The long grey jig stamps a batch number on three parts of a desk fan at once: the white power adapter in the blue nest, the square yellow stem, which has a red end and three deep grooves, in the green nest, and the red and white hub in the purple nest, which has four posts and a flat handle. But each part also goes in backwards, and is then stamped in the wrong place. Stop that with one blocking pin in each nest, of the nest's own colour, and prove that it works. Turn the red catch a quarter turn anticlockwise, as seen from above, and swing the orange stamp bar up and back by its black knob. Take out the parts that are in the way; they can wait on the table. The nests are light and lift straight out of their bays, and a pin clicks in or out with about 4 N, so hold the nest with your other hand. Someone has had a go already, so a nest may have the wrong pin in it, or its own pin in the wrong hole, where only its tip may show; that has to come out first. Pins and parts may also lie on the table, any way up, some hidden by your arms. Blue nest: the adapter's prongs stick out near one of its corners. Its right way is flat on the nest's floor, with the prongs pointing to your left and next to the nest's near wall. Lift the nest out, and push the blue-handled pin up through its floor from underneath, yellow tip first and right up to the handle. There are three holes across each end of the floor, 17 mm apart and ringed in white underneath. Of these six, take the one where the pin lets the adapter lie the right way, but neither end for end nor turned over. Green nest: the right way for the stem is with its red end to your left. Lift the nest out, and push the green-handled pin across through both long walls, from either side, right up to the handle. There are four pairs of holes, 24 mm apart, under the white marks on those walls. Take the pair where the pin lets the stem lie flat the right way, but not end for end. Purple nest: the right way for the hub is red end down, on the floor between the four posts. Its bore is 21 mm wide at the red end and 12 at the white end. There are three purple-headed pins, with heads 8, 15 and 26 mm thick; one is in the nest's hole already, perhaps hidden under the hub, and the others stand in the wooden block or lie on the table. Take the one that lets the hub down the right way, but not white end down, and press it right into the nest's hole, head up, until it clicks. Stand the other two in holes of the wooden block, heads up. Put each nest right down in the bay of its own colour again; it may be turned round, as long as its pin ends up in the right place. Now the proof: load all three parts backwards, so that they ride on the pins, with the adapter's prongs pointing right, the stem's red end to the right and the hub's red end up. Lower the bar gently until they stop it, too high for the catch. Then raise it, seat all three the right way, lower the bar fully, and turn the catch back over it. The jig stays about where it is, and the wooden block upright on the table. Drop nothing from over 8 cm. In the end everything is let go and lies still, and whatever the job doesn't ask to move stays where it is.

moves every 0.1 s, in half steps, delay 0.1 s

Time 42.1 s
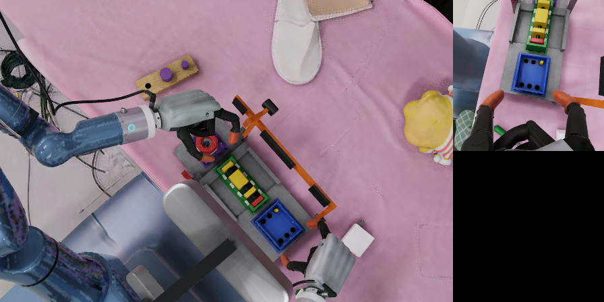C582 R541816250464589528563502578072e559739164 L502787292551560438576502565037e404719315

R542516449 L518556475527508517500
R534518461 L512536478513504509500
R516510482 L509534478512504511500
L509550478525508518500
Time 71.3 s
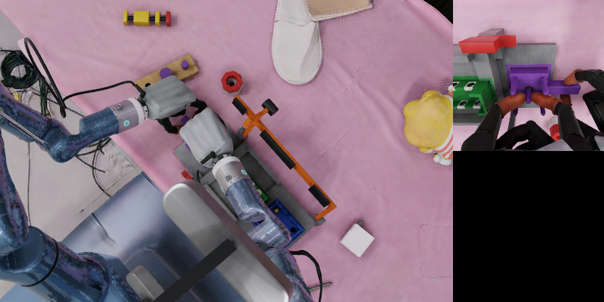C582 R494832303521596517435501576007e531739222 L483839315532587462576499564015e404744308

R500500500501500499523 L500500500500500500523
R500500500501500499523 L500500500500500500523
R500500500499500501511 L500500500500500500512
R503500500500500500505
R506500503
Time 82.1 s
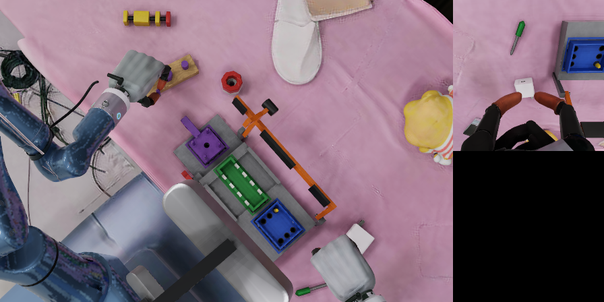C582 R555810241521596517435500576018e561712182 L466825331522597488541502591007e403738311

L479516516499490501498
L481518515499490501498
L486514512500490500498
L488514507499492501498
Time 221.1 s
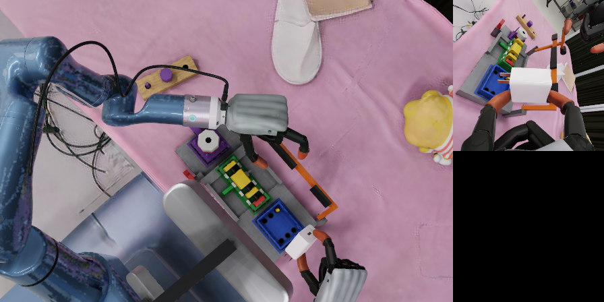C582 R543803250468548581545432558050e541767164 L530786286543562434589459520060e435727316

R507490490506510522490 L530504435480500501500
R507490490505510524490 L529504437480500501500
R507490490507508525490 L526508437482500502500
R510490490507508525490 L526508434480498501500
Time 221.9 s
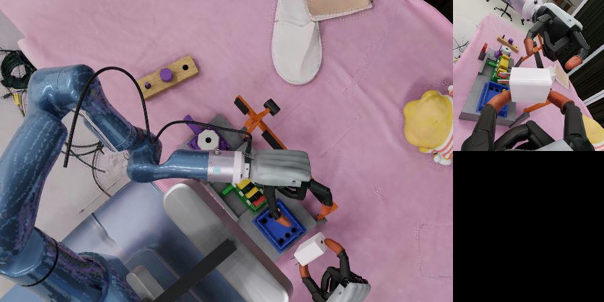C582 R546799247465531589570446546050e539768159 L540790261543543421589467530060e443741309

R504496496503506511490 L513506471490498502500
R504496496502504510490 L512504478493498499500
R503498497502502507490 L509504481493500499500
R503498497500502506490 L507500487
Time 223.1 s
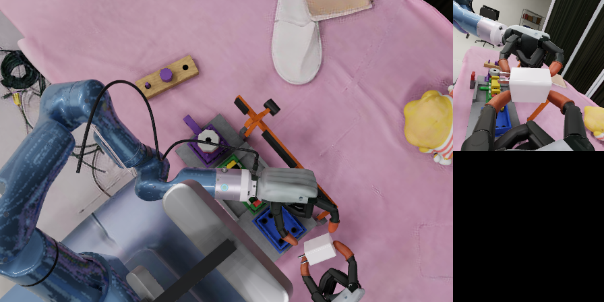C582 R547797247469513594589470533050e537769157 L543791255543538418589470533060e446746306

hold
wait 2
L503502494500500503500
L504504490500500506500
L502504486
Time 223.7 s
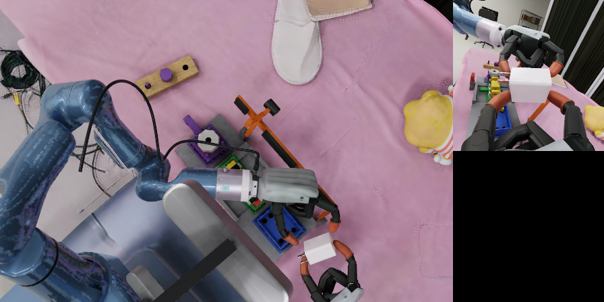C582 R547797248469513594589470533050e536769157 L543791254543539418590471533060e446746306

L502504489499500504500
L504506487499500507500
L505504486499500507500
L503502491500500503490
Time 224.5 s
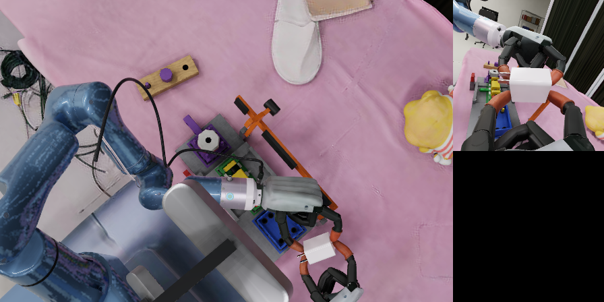C582 R547797248469513594589470533050e536769157 L544792251541540418591475533049e448746305

L500502500500500500460
L499500501500500500460
L499500501
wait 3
R501498499500500500523
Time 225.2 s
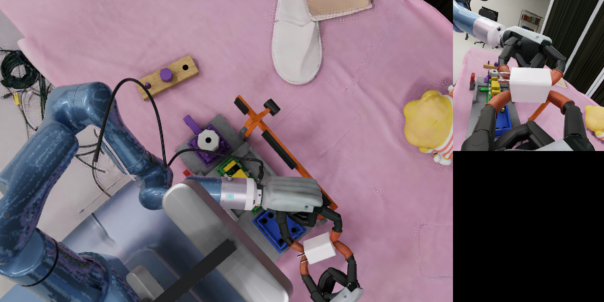C582 R547797248469513594589470533050e536769157 L544792251541540418591475533049e448746305

R501500499500500500523
R501500499500500500518
R499502501500500500506
hold
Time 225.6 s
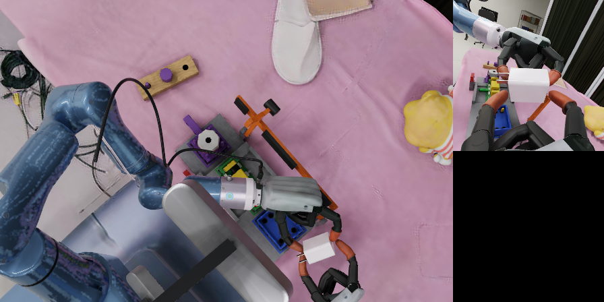C582 R547797247470512594589470533060e536769157 L544793251541540418591475533049e448746305

hold
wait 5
R505498486
R509498473
R510496466 L496506502513510498490
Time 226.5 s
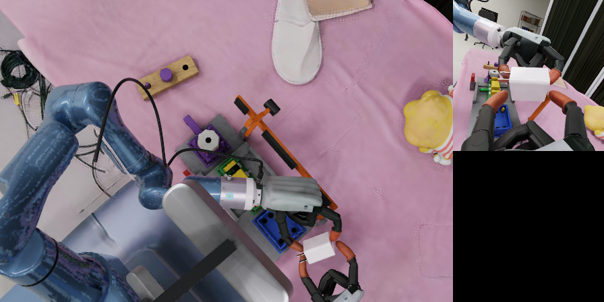C582 R548797245470512594590470533060e537768156 L544793252541540418591475533049e448745305

R509496467 L493514504525520499490
R525488458 L492520509531522499490
R539480449 L490522507530522498490
R531484464 L492516503518514498490
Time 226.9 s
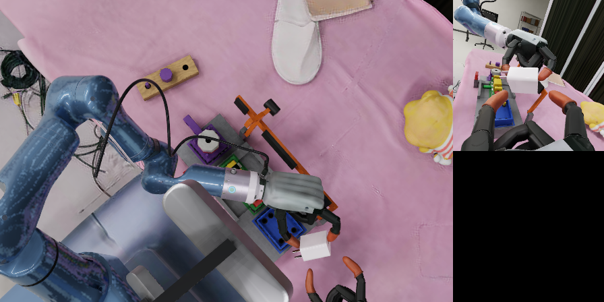C582 R553794237469511595590470533060e539764151 L543796253530554422594469515049e450741307

R534484472 L492516506520514499490
R547478470 L489520506525520499490
R542484476 L493516507520514499490
R540500480 L492518506520516499490
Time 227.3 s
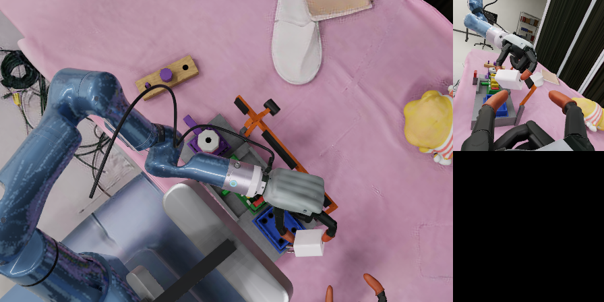C582 R561791231470512595590470532060e543759147 L541799254523565427595467501049e453736307

R549512477 L489524506527522498490
R536510485 L489526512532524497490
R511504497 L486528509531524499490
L488528510532524497490
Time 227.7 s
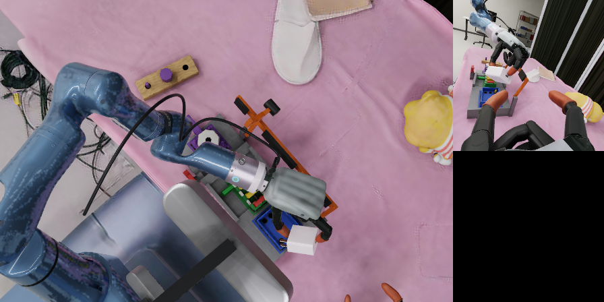C582 R567793228470512595590470533060e544757147 L539804255513578439592468479049e456732307

L488528507532524497490
L489526509530522498490
L489528509530522498490
L489528509531524499490
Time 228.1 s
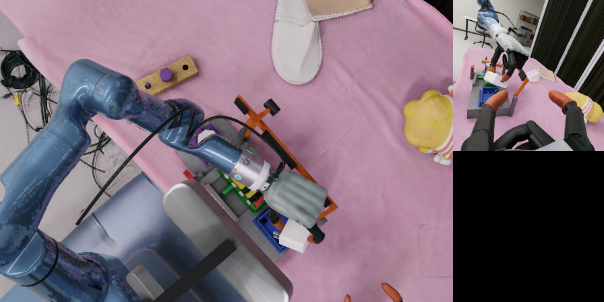C582 R567793228470512594590470533060e544757147 L536809257506589455587473458049e460728305

L489528509531524499490
L490528510532524497490
L489528509531524499490
L495516506517514499490
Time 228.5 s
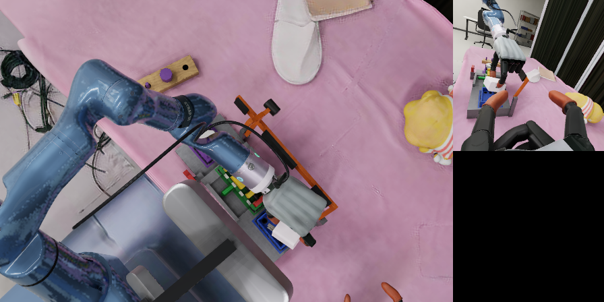C582 R567793228470512594590470533060e544757147 L534815258501597476578484439049e464725303

L497514506516512498490
L496518504520514499490
L494518500520514499490
L496510502511508500490
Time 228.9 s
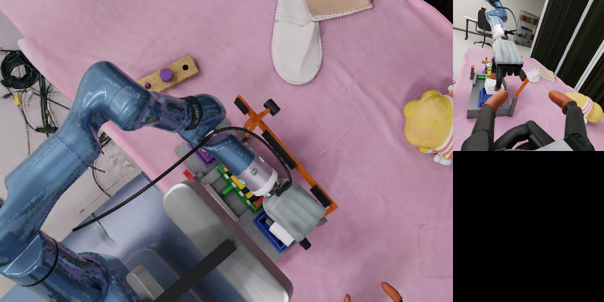C582 R567793228470512594590470533060e544757147 L534818259501599488572491431049e467723301

L496508502508508500490
L499512501511510500490
L500514503514510500490
L497514500514510500490
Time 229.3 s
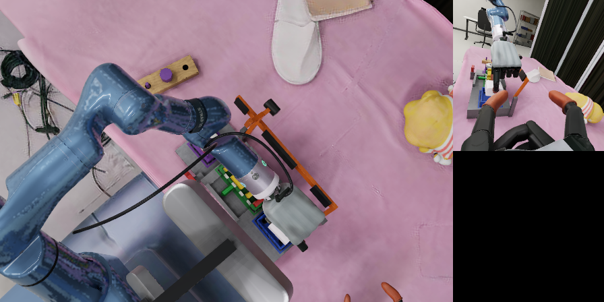C582 R567793228470512594590470533060e544757147 L533819260501600495567496426049e468722299

L497512500511508500490
L496508499506506500490
L497504500
hold
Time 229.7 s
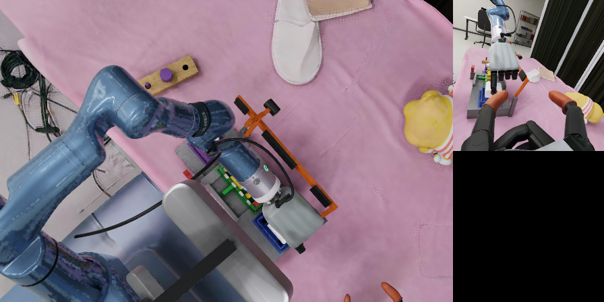C582 R567793228470512594590470533060e544757147 L533821260501600500564499423049e470722298

hold
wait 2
L498504496496498504490
L498506496493496507490
L499510499
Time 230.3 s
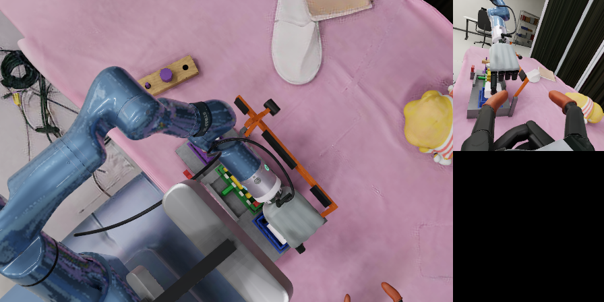C582 R567793228470512594590470533060e544757147 L533821259498600497566499425049e470722297

L500514500
L499510499
L497510500
L499514501
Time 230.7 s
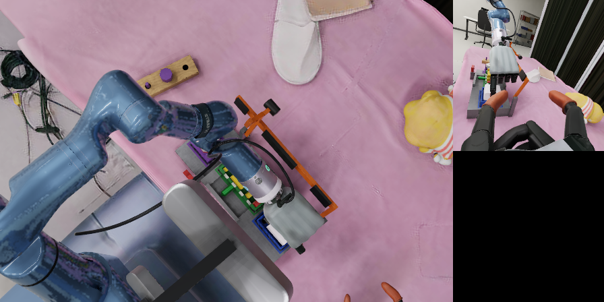C582 R567793228470512594590470533060e544757147 L533823259498600497566499424049e470724297

L499512501
L499510501
L500512500
L497510500
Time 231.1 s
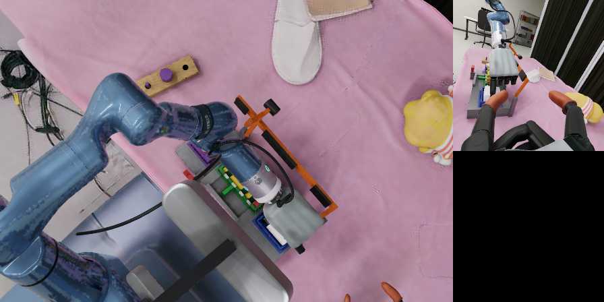C582 R567793228470512594590470533060e544757147 L533826259498600497565499424049e470726296

L497508500
L499506501
L499508501
L500506500
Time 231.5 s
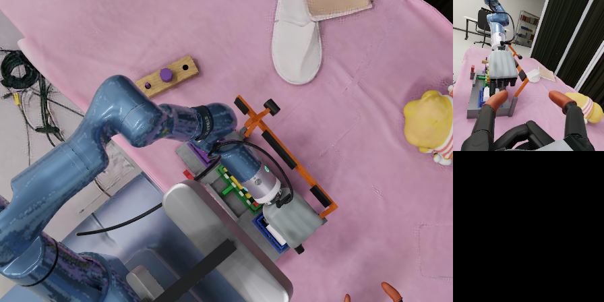C582 R567793228470512594590470533060e544757147 L533827259498600497565499424049e470728296

L499506501
L500500500
hold
hold
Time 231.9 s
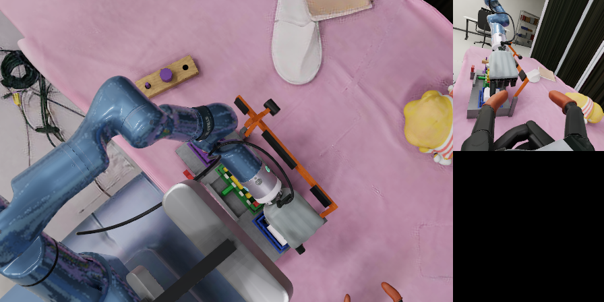C582 R567793228470512594590470533060e544757147 L533827259498600497565499424049e470728296

hold
L500500500500500500523
L500500500500500500523
L500500500500500500517
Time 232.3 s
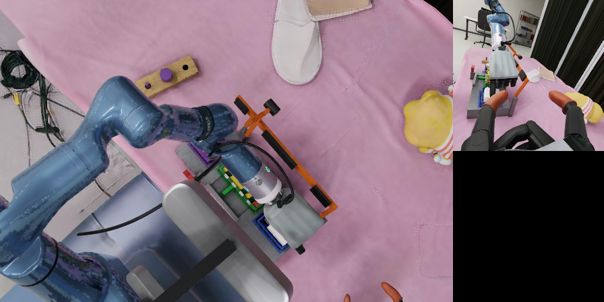C582 R567793228470512594590470533060e544757147 L533827259498600497565499424057e470728296

L500500500500500500505
hold
hold
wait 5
R491484522486496495481 L499484501
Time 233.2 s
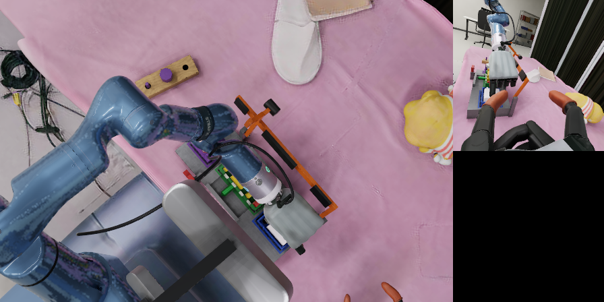C582 R567793228470512594590470533060e546755147 L533827259498600497565499424058e470726296

R480470545473492491481 L499466501
R474476557476490494492 L486452515
R469496559477492495500 L468450525
R469504553480494498500 L464456530
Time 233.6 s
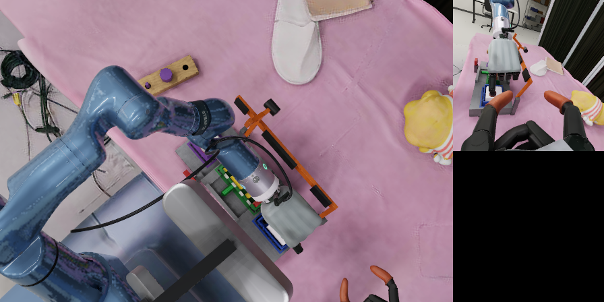C582 R561791239466533588585471543046e551748150 L530818261498600497565499424058e468719299

R468506552481494496500 L460460531
R462512555480492495500 L452464534
R462510552481492496500 L452468534
R459514552481492496500 L450468536
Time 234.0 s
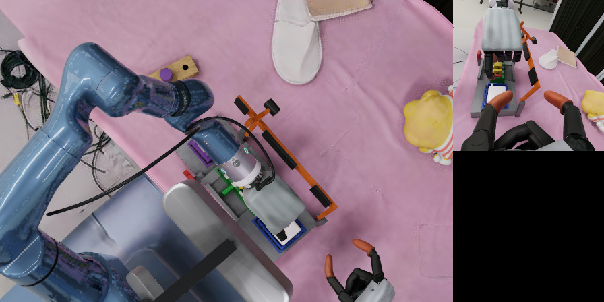C582 R555793250465548580582474552046e554746156 L521811267498600497565499424058e462710305

R455518554481494496500 L447468536
R454516550483494498500 L450472536
R451518547483492498500 L449472534
R451520547481492496500 L446470537
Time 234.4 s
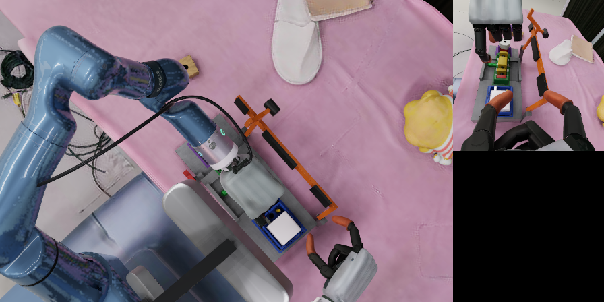C582 R546798259464561571578478559046e555748165 L510804274498600497565499424058e455703308

R451520544483494498500 L447472536
R448520544483494498500 L447474536
R446522543480494498500 L445474536
R448520541481494496500 L446476534
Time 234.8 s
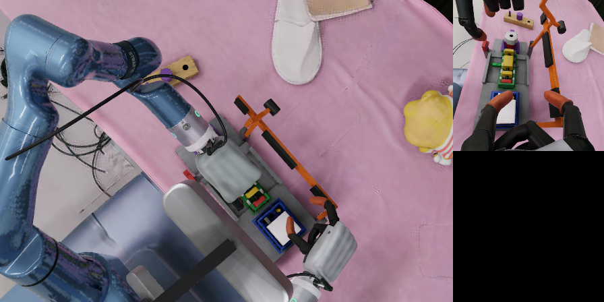C582 R537803268464572559575484565046e554750176 L500798281498600497565499424059e447697310

R448522539481494496500 L446476534
R445528539481492496500 L445476536
R447526536481494496500 L446478534
R447530533480494495500 L447486536
